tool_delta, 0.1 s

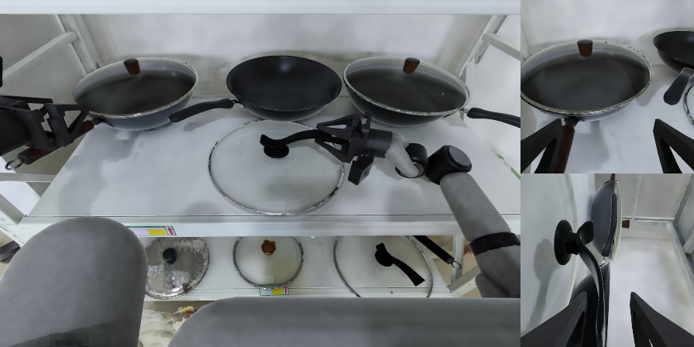R 133 340 450, -94 5 35, -6 -100 -1, 35. L -357 254 413, 26 19 95, 96 0 -26, 76. Base. Camera 21, 0 72 70, 100 0 0

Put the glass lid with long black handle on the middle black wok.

R500502505500500500499 L500500500500500500501 B500500500
